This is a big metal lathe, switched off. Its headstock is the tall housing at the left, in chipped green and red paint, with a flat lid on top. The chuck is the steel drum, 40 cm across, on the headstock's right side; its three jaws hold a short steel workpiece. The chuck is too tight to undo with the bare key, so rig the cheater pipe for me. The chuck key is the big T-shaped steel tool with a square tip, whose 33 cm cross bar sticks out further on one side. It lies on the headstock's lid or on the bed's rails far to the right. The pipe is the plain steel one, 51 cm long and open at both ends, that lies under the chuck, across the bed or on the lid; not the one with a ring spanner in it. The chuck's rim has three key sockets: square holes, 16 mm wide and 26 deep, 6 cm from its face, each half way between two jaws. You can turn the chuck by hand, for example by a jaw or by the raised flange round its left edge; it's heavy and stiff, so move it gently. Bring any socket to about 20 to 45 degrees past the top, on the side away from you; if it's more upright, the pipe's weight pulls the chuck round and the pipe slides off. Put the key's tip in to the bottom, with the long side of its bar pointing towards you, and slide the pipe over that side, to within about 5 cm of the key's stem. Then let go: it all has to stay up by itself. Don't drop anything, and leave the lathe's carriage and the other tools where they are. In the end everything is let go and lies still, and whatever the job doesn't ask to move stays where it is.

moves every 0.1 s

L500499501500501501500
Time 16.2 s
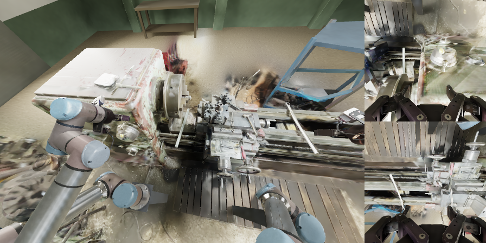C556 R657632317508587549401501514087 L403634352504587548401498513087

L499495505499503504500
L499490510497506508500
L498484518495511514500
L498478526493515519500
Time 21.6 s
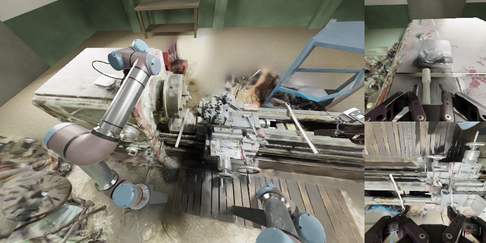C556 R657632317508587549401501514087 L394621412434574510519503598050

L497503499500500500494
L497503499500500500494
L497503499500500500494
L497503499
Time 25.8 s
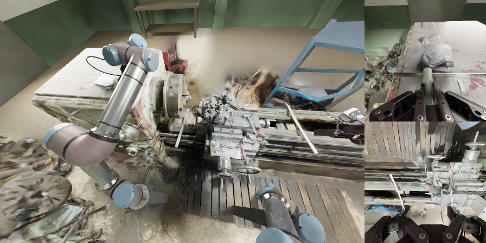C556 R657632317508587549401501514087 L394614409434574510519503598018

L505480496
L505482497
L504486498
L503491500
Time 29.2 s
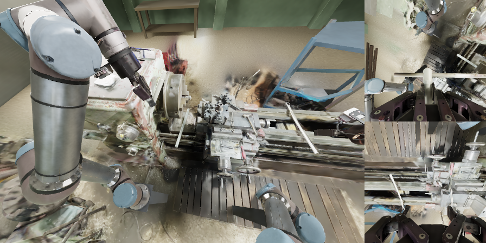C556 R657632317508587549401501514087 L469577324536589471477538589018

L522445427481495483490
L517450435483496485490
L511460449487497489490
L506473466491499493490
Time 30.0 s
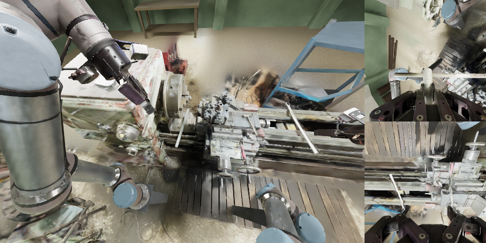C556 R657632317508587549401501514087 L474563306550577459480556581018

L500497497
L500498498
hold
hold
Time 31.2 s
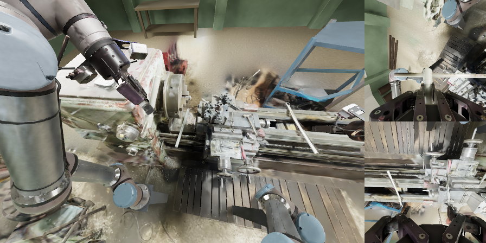C556 R653628322505585553401499511087 L474562305550576459480556580018

R424434568516486510500
R435445556513488509500
R416437560514485512500
R394428561515482515500
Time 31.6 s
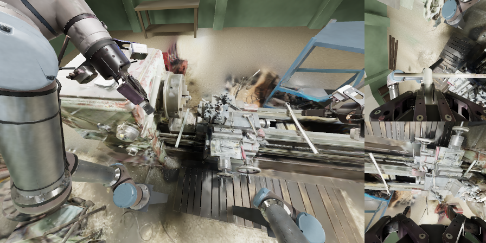C556 R636613337492578562400491500087 L474562305550576459480556580018

R410441548512485512500
R384431548512482516500
R411449533509486513500
R382437531509482517500
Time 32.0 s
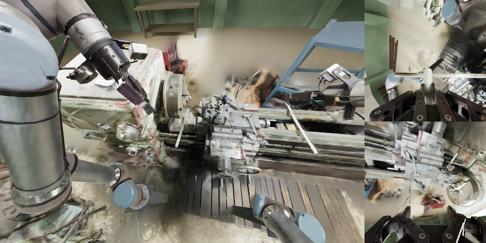C556 R612598349475569568403480485087 L474562305550576459480556580018

R408452521506486513500
R376439516507481518500
R403453509505485514500
R371441500504479519500
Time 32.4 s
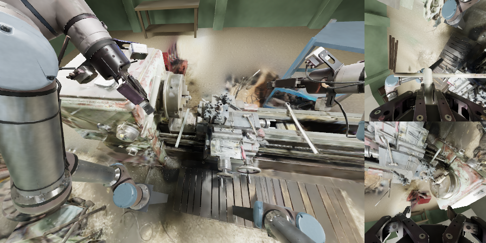C556 R586585353457561567410469470087 L474562305550576459480556580018

R400455497503483515500
R370444484502478519500
R400457485501483514500
R373448470499478518500
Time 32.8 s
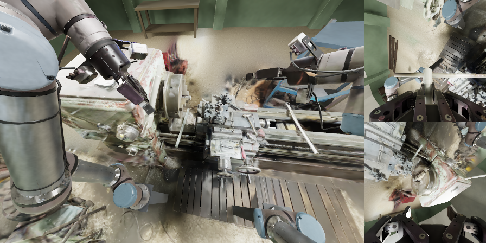C556 R558573351439552559421458456087 L474562305550576459480556580018

R403460474499483513500
R380453457497478516500
R409465464498483512500
R391458447496478515500
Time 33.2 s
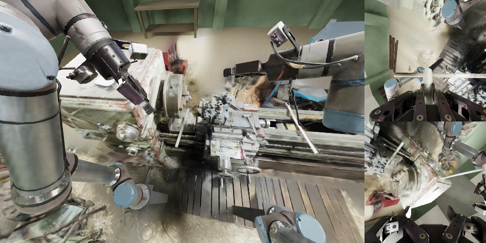C556 R532563343424545547435448445087 L474562305550576459480556580018

R383456433495476516500
R405464443495480513500
R404464434494479513500
R413468432494480511500
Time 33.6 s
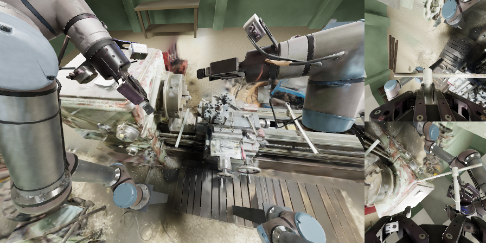C556 R510554330413538533450440438087 L474562305550576459480556580018

R422471434494481510500
R439477445495484508500
R459485461497489505500
R476491477498494503500
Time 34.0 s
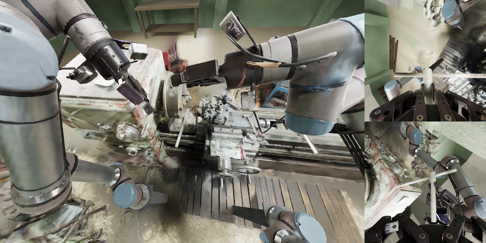C556 R492548315407531517465433434087 L474562305550576459480556580018

R487495488499497502500
R494498494
R497499497
R498500499
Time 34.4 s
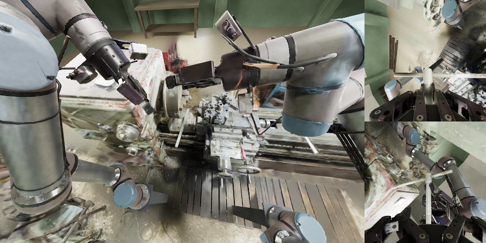C556 R490547313406530516467433434087 L474562305550576459480556580018

hold
hold
hold
hold
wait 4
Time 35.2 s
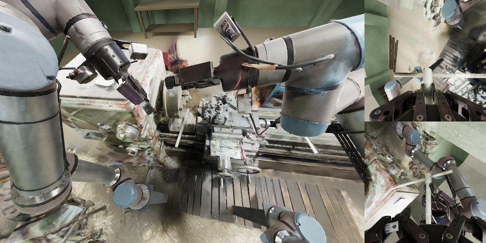C556 R489547313406530515468432434087 L474562305550576459480556580018

R495501500500501500470
R489502501500501499470
R483503502499502499470
R481502501
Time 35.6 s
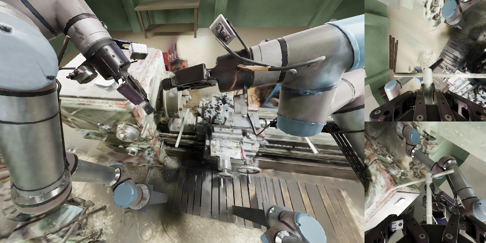C556 R487548313406531516467432435066 L474562305550576459480556580018

R480502501500502500467
R479503502500502500481
R478504502500502500483
R477504503500502500483
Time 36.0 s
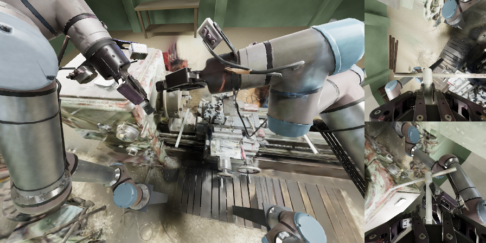C556 R482549314407531517465432435042 L474562305550576459480556580018

R477505503500501500490
R476505504500501500493
R479505503500500501493
R485503502500500501460
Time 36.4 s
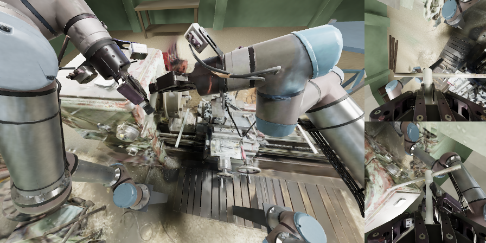C556 R477551315407531518465432436034 L474562305550576459480556580018

R491501501500500501465
R495499500501500500466
R497499500501500500466
R499498500501500500480
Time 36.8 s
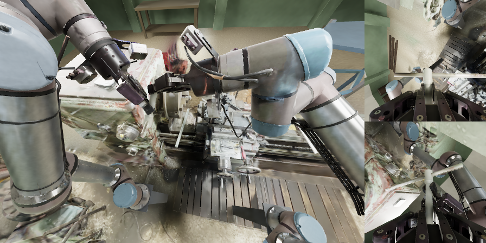C556 R475551315407531518465432436019 L474562305550576459480556580018

R499499500500500500481
R500499500500500500481
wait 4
L501500500500500500529
L501500500500500500529
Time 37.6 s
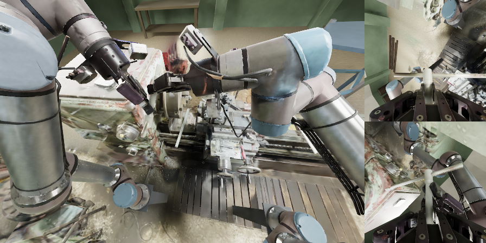C556 R475551315407531518465432436019 L474562305550576459480556580018

L501500500500500500529
L501500500500500500529
L500501500500500500521
L500501501500500500505
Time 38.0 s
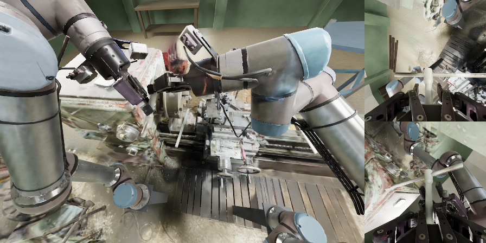C556 R475551315407531518465432436019 L475562305550576459480556580047

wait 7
L498499500502499497500
L496498500504499493500
L492495500508498487500
L489494501512498482500
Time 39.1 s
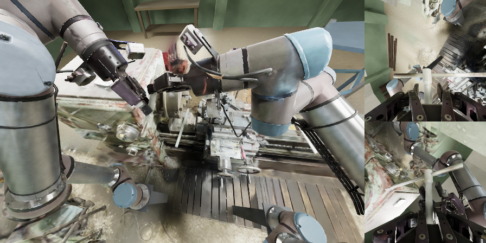C556 R475551315407531518465432436019 L474562305554575462483555582048

L486492501515497478500
L484492501516497475500
L483491501517497473500
L482491501518497473500
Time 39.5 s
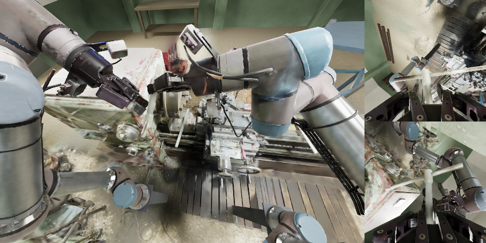C556 R475551315407531518465432436019 L471560306567568471489548587048

L483493501519497473500
L484495501520497474500
L488500501523497476500
L490504500524497478500
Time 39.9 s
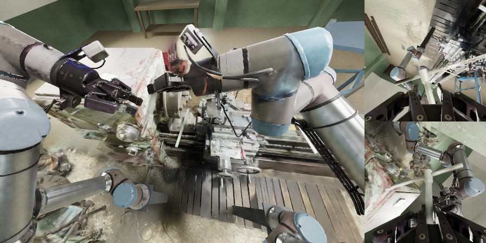C556 R475551315407531518465432436019 L466559306583554485497532595048

L493508500526496479500
L494510499527496480500
L495511499527496481500
L495512499527496481500
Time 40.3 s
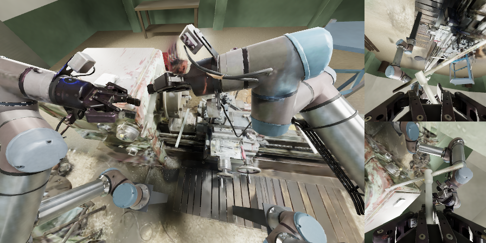C556 R475551315407531518465432436019 L465561306591541498497511599048

L495512499527496481500
L495512498527496481500
L495512498527496482500
L495512498527496482500
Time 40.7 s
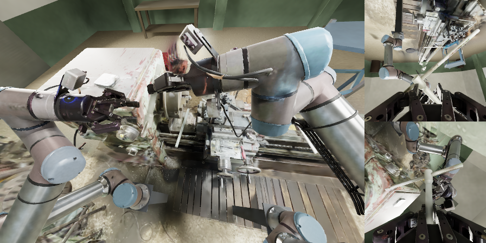C556 R475551315407531518465432436019 L464564306596525509494489599048

L495511498527497482500
L495511498528497481500
L495511498528497481500
L495512498528496481500
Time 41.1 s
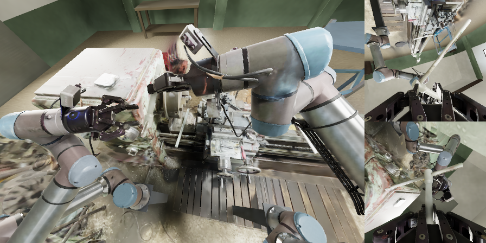C556 R475551315407531518465432436019 L463566306599507515488467594048

L495512498527496481500
L494512497527496481500
L494511497527496481500
L494511497527497481500
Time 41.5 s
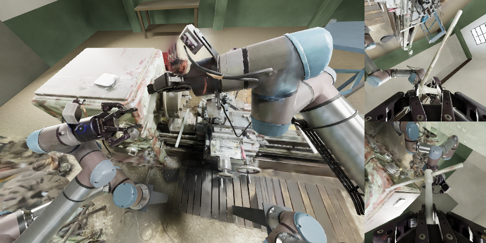C556 R475551315407531518465432436019 L462569306598490518480451585048

L494511497527497482500
L495512498527497482500
L495513498527496482500
L495513498528496481500
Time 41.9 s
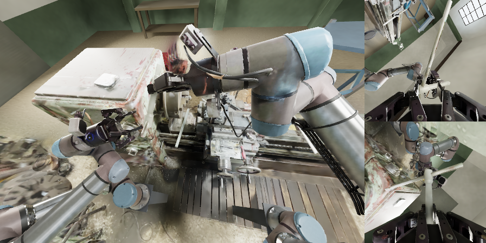C556 R475551315407531518465432436019 L460572305594469516467436569048

L495513498527496481500
L495513497527496481500
L498512498526496481500
L501511499526496480500
